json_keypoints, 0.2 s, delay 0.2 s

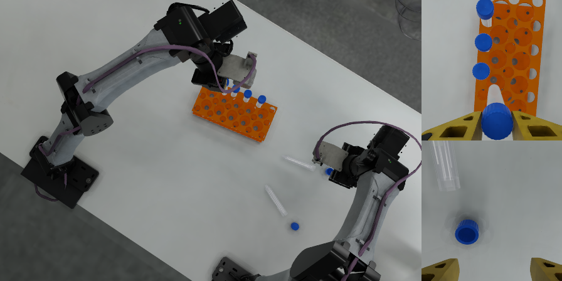R 419 -337 55, 6 2 -100, 98 17 6, 51. L 410 42 179, 3 -40 -91, -96 -27 9, 20. Camera 211 -50 971, 8 5 -100, 55 -84 0
{"right": {"points": [411.8, -339.9, 175.3, 383.4, -343.1, 53.4, 453.6, -331.0, 57.6]}, "left": {"points": [406.6, 91.0, 288.8, 390.8, 37.1, 180.8, 429.3, 47.8, 177.3]}}

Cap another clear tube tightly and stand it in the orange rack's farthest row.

{"right": {"points": [406.5, -341.5, 174.8, 369.5, -347.7, 55.2, 440.6, -335.4, 54.4]}, "left": {"points": [411.3, 97.2, 287.9, 410.4, 49.0, 177.1, 436.7, 57.8, 176.5]}}
